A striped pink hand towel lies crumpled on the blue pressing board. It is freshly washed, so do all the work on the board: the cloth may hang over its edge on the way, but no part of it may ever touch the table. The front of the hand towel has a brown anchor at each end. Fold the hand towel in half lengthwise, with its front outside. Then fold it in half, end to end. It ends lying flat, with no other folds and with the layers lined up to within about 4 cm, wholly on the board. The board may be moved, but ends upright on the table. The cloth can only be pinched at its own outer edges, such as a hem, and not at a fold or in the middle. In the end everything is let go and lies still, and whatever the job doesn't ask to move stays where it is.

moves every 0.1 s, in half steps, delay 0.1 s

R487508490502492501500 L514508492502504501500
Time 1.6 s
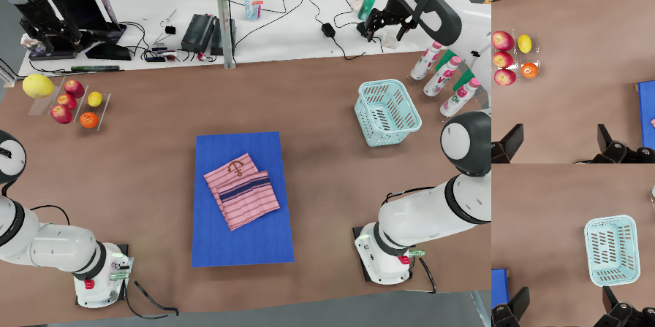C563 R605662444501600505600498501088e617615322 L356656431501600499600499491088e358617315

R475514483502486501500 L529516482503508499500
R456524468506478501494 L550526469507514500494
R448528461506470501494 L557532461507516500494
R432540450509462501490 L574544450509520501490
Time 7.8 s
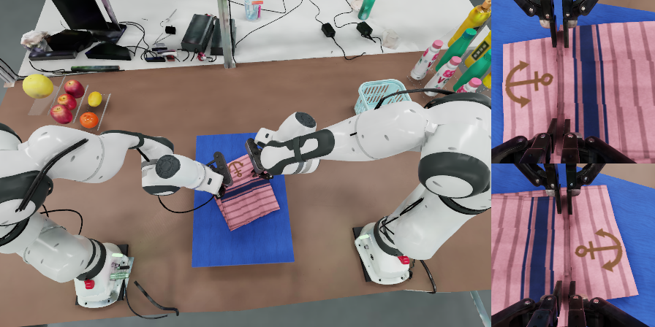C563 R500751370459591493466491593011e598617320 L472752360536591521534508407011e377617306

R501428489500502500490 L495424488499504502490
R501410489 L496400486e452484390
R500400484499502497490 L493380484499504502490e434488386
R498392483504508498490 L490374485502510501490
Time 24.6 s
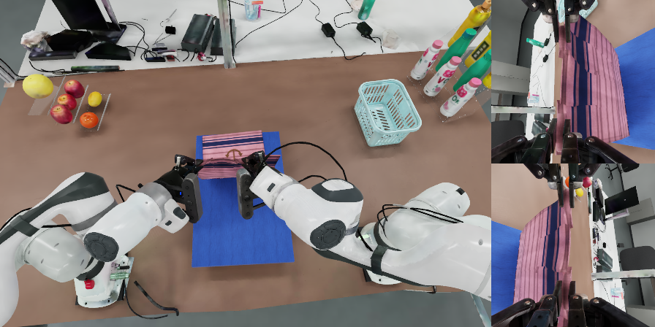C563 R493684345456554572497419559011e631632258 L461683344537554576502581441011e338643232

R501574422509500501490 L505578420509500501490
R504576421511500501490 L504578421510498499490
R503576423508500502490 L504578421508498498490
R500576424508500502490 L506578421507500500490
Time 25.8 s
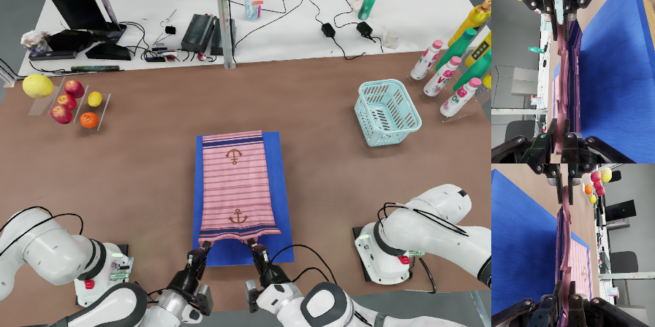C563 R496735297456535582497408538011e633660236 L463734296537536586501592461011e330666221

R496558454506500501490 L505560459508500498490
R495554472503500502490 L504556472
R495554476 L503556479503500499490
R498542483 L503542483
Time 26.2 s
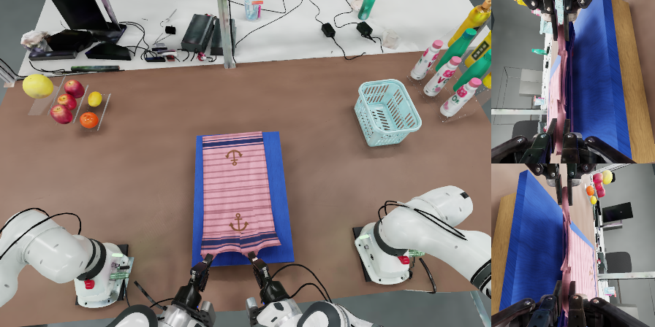C563 R496747292456532584498406534011e630668233 L463747290537532587501594465011e332673217

R497526485502500501490 L503530486
R496508486 L503510490
R497502489 L502502492
R498498492 L502498492
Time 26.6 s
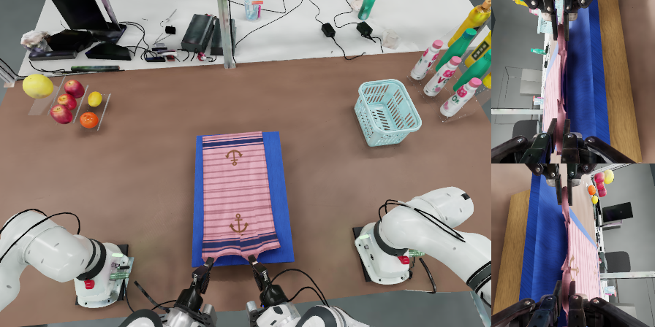C563 R496751291456531584498406533011e629671231 L463750289536531588501594466011e334675216

R500498493 L502498492
R498498492 L502498492
R498498492 L501498494
R499498495 L500500496
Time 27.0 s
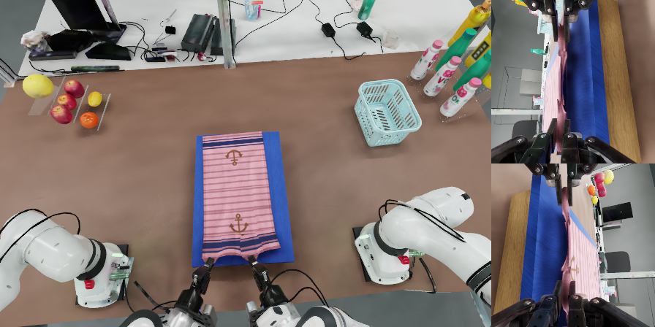C563 R496750290456531584498406534011e629671231 L463750289537531588501594466011e334675216

hold
hold
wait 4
R501498498500500500514 L499500497502500501514
R502498497500500500512 L499498497502500501511
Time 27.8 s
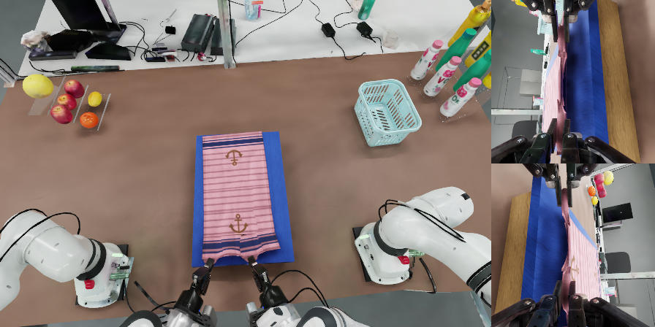C563 R496750290455531584498406534011e629671231 L463750288537531588501594466011e334675216

R502498497500500500529 L498498496500500500528
R502498497498500499520 L499496497500500500520
R505488491498500499516 L496484491500500500517
R508478486500500500511 L494474487500500500510
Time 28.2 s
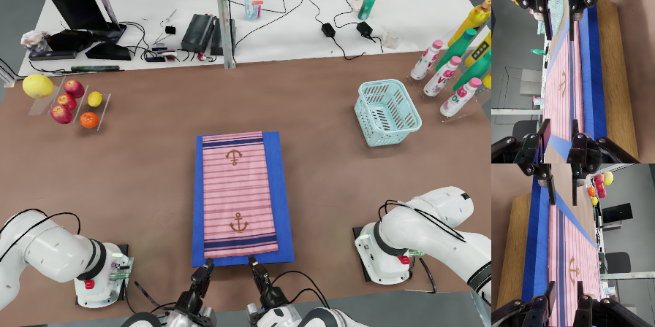C563 R496749289455531584498406534037e631670232 L463750287537531588501594466038e333674217

R519460490500502500500 L490458481498498499500
R525452496497504501500 L488452481497494498500
R537456535485518505500 L492454498488482493500
R547464566476528509500 L498464512479472488500
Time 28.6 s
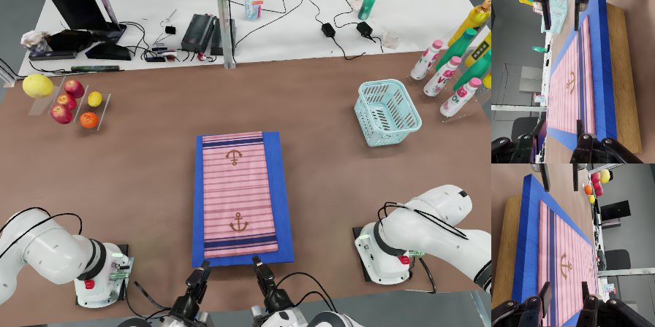C563 R501742288458533585501407537040e634665234 L461742284534533588505593463040e330671219

R550474591472532512500 L505472524473466487500
R550474591472530512500 L508474523473466487500
R550478591472530512500 L506478517476468486500
R546480593472532512500 L507480511476468486500
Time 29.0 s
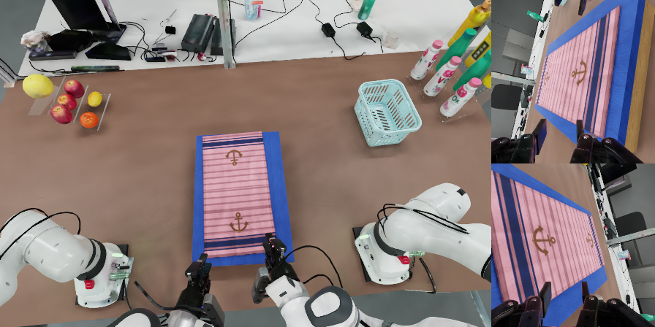C563 R511736306475546585520417551040e635654240 L461736288517547587525583451040e338663219

R539486596474532513500 L513486510476468486500
R534488598474530513500 L517486510474468485500
R528492599474530513500 L525492509474468485500
R526494603472530512500 L526494508474468485500
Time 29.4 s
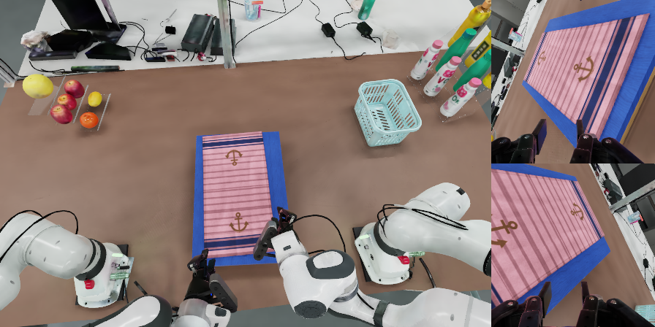C563 R521733329491562578544432559040e630643247 L464733291502563578549567445040e350657220

R517498604470532513500 L534496508474466485500
R511500605470532513500 L541498512474466485500
R504502606470534513500 L551504515471466486500
R498502605471534514500 L557506517471464486500
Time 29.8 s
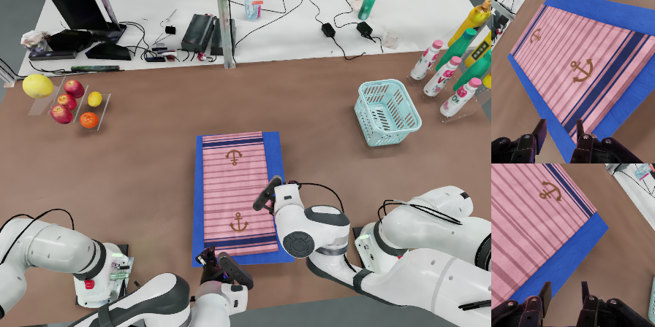C563 R525733349502576565562448559040e620635254 L471733293493575565567552447040e362652223

R489506604469536514500 L569510524470462483500
R484508604468538516500 L578512529469460482500
R476512602465540517500 L588516536467460481500
R473514600465540517500 L592516544467458481500
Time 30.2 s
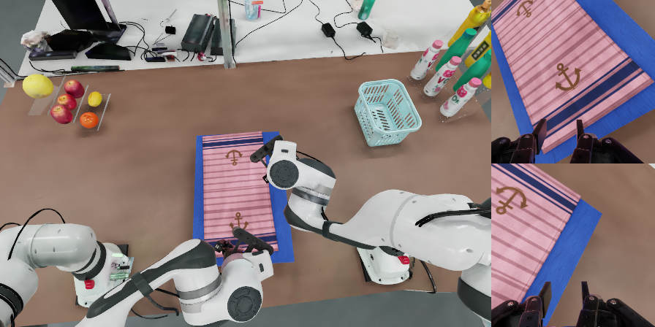C563 R524735370508589545582469547040e603624274 L485735298488589543587531461040e382647231

R469516591466540515500 L597520548469460482500
R471516578470536513500 L596522550469460482500
R479508548482522508500 L558514528481478489500
R483500534490516506500 L550510529484482491500
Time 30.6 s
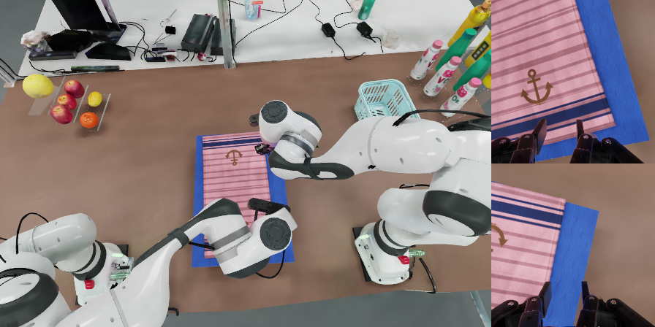C563 R519738389506598518596490527040e595617306 L504738310492598517598511483040e403646245

R487506523492516502500 L527506506491488495500
R482506540484522507500e429524487 L548512532484482491500
R488506541484518507500e430524481 L532508525490486494500
R484512537485514505500 L538510526490486494500
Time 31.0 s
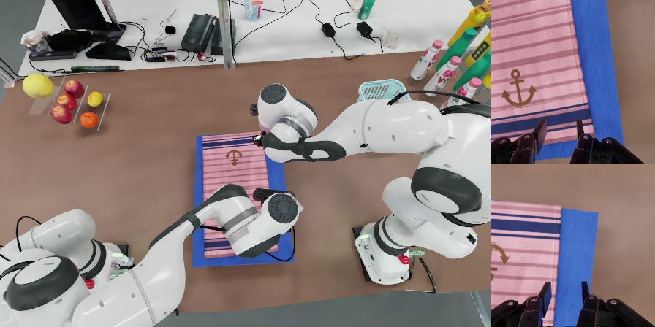C563 R518739396504600509599495515040e591619313 L511740314496600508600504495040e410647253

R475510523487518506500 L539510520488484493500
R489504535487516506500 L540510523488486493500
R495502529491508504500 L525508526491490495500
R490502506 L511502504
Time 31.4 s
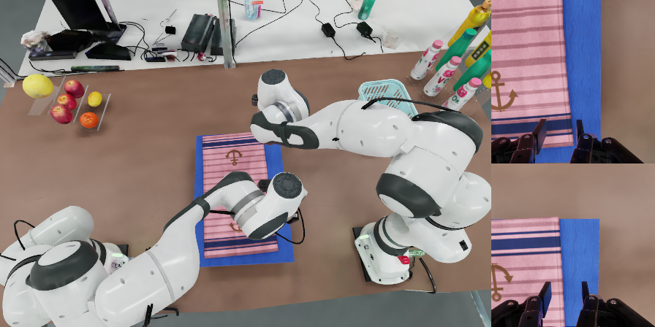C563 R515741400500600500600500505040e581623313 L518741318500600500600500504040e416648258

R495502504 L505504496
R500500504 L501504503
L500502507
L501502505
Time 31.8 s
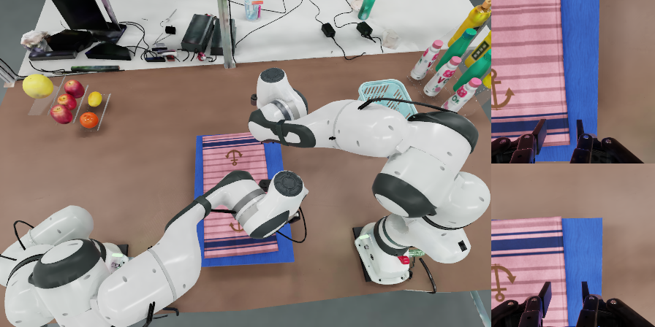C563 R514741400500600500600500505040e580624313 L518741317500600500600500505040e416649259

hold
hold
hold
hold
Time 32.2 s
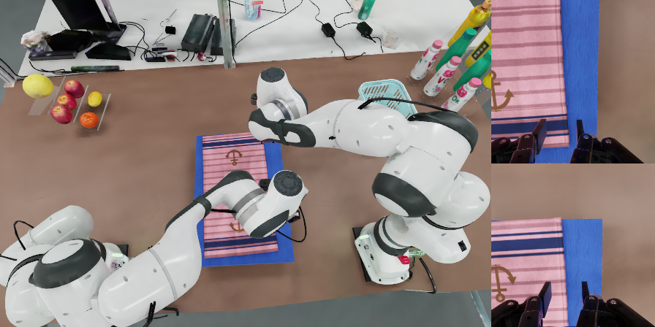C563 R514741400500600500600500505040e579624314 L518742317500600500600500505040e416649259

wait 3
R495512504 L497512501
R490526510501498498500 L496526500501496498500
R483542518502496497500 L496542500502492497500
R477548519503494495500 L495548497500490496500
R482542515 L496542495500494496500
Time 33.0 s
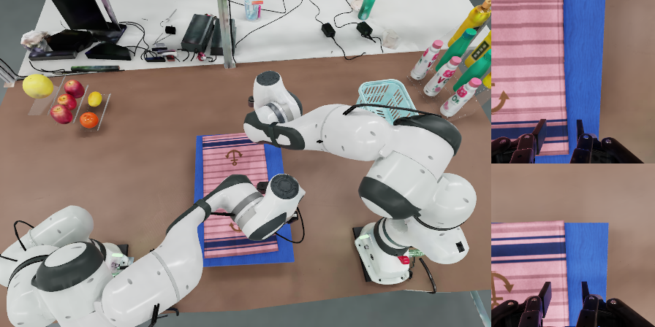C563 R512747402502600500600498507040e573628314 L518748317501600500600498508040e417650258

R489534512501498498500 L496536500
R494530506 L498532499
R495534504 L498536499
R496530502 L502530501
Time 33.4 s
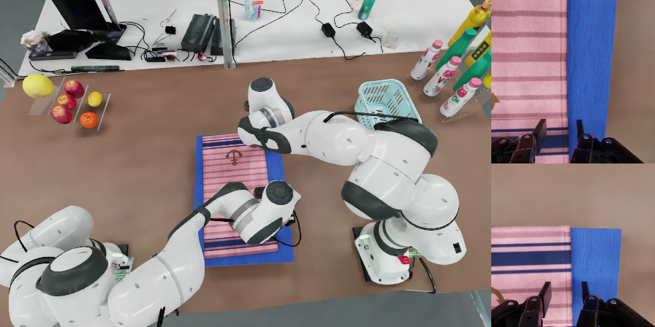C563 R510756404504600501600496509040e566633315 L517756317503600501599497510040e418653256

R498522503 L500522500
R498506503499500502461 L501508498500498500460
R499500502499500502461 L500502500500498500460
R499498502500500500464 L500500500500500500464
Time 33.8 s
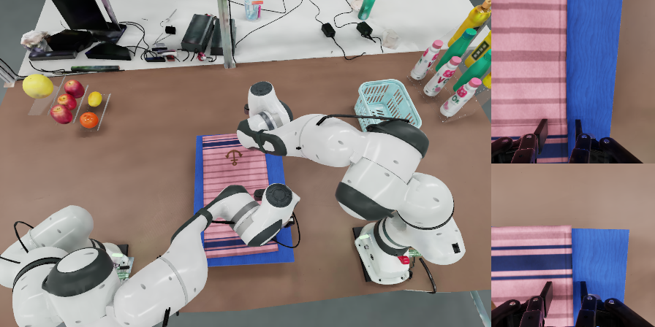C563 R510759405504600500600496509032e564635316 L517759317503600501599497511032e419654256

R498500499500500500473 L500500500500500500473
R498498499500500500482 L498502499500500500482
R500498500500500500489 L498502499500500500489
R500498500500500500489 L498500499500500500489
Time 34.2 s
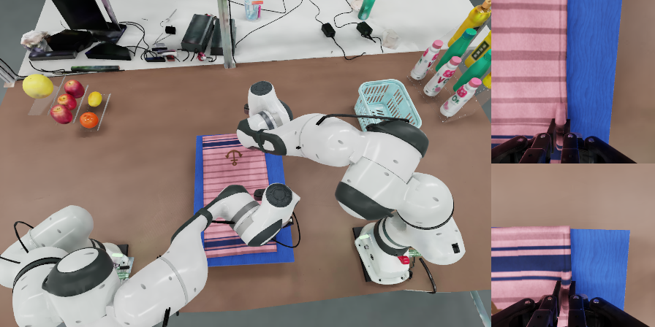C563 R510759404504600500600496509012e565634316 L517759317503600501599497511012e419654256

R500498500500500500489 L498500499500500500489
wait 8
R504482498501500498490 L500482500
R505464496 L500464500499502497490
R502438492500504496490 L501434498500504496490
R505426491500504496490 L498420499500506496490
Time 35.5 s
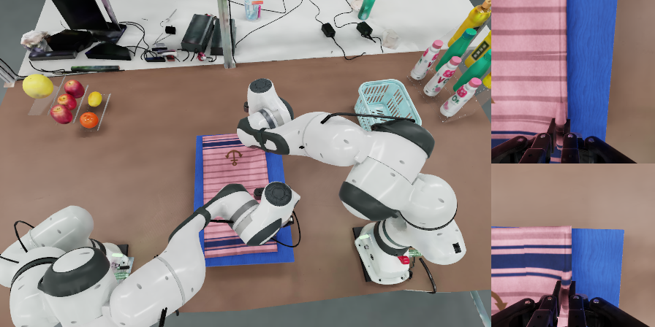C563 R510752404505600501600495508012e568632315 L517753317505600500599495509012e416651256

R509410492500504493490 L499406497500506496490
R513398489500504493490 L502398501500506496490
R521392491501502489490e540472482 L511390501501506491490
R526392492501502489490e538476482 L518390501501504491490
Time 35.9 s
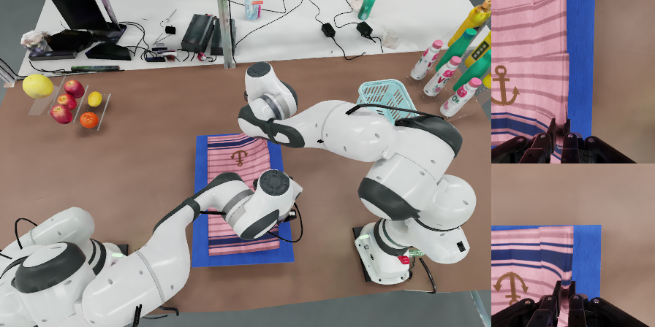C563 R513735402509600500599491506012e575626313 L518735317510600500599490505012e411644257

R534398489501502487490 L526394499501502489490
R539396492501500487490 L531396502501500489490
R545396494501500487490 L538396501501500487490
R548398493500500484490 L542400503501498487490
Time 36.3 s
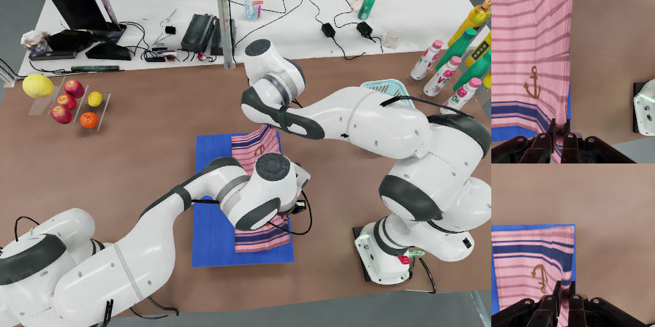C563 R520713401518598501598482505012e584621311 L524713317519598501598481504012e407639259

R555414492502500485490 L551412504501498487490e514504515
R558422496502500488490 L556424502501500491490
R558454496500500493490e543486497 L561452503500500493490
R557472501499500495490e512496475 L560472504501500494490
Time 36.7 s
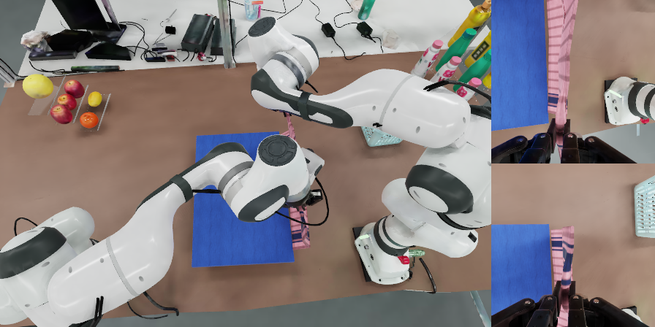C563 R532696400528596502596472504012e594618312 L535696317528596501596472504012e409638263

R539486500 L546488504
R522492494502498497490 L534492501501500498490
R510498499 L516492500
L505496503
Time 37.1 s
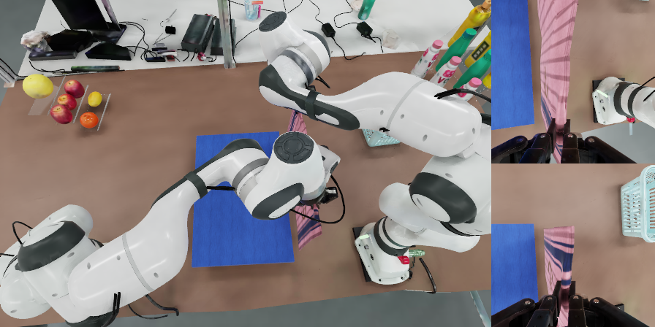C563 R539693400531595502595469504012e595617308 L543694318530595502595470504012e414642266

hold
R494500499
R496500500
hold
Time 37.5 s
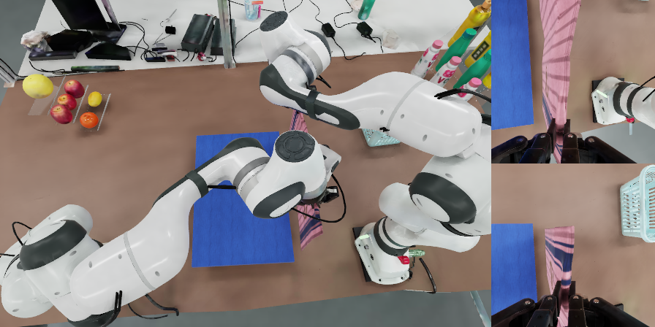C563 R540693400531595502595469504012e595617308 L543694318530595501595470504012e414642267

hold
hold
hold
hold
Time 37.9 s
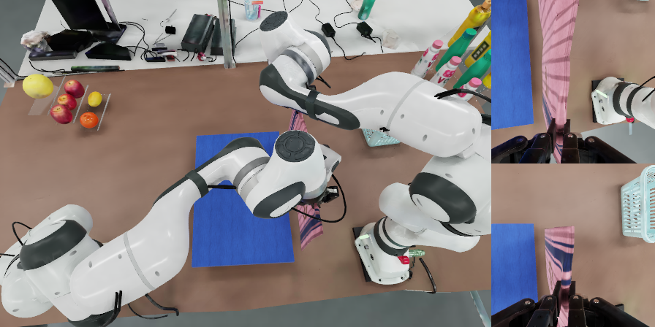C563 R539693400531595502595469505012e595617308 L543694318530595501595470504012e414642267

hold
hold
hold
hold
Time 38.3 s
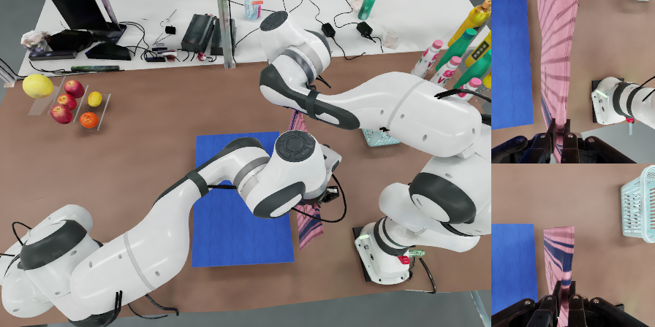C563 R539693400531595502595469505012e595617308 L543694318530595501595470504012e415642267

hold
hold
hold
hold
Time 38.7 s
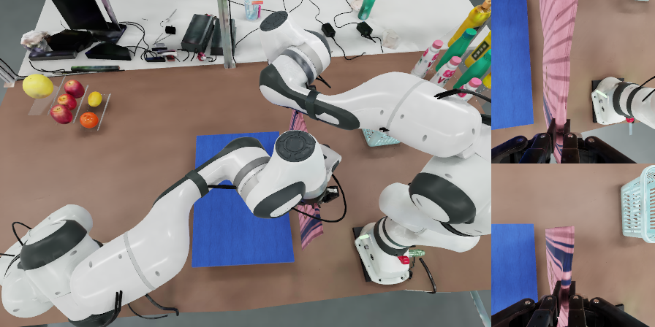C563 R539693400531595502595469505012e595617307 L543694318530595501595470504012e415642267

hold
hold
hold
hold
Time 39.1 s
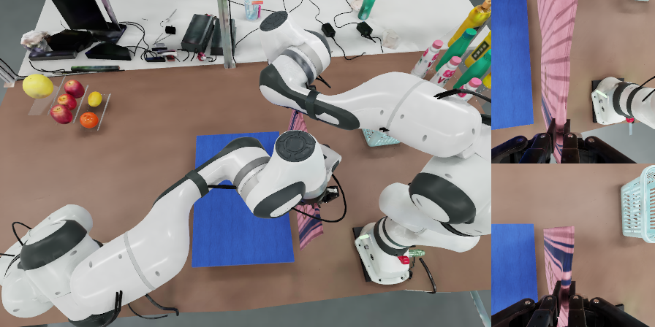C563 R539693400531595502595469505012e595617307 L543694318530595501595470504012e415642267

hold
hold
hold
hold
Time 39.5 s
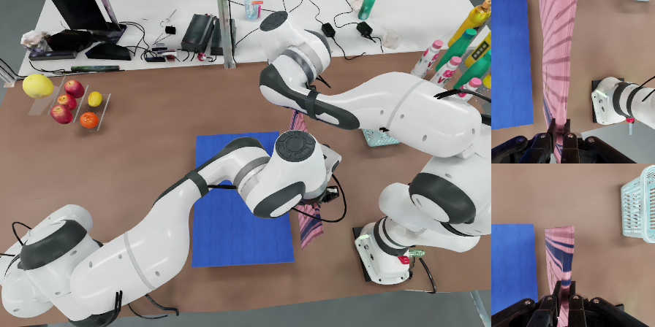C563 R539693400531595502595469505012e595617307 L543694318530595501595470504012e415642267

hold
hold
hold
hold
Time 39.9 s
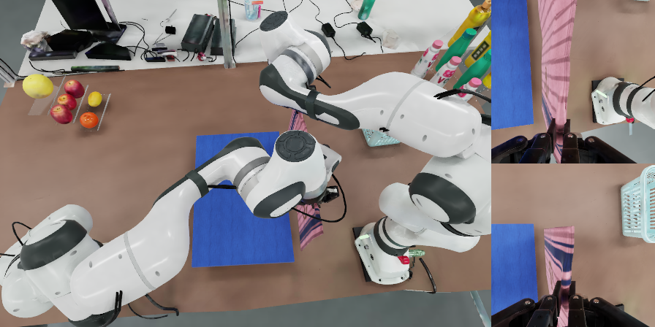C563 R539693400531595502595469505012e595617307 L543694318530595501595470504012e415642267

hold
hold
hold
hold
hold
